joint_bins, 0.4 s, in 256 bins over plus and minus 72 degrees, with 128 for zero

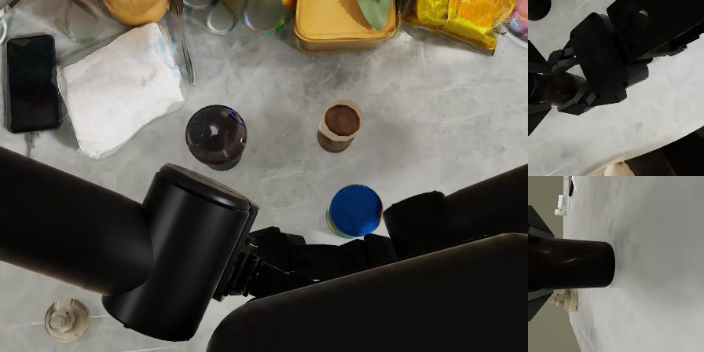R joints -44 -37 111 -112 140 -5 19, 192 97 73, 20 85 -49, -97 24 1, 44. L joints -95 25 -122 -146 53 69 -11, 189 91 159, -2 -1 -100, -78 62 1, 29. Camera 161 42 899, 17 -4 -98, -24 -97 0

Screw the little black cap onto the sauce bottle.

128 127 128 127 128 128 128 167 127 128 128 127 128 127 127 129
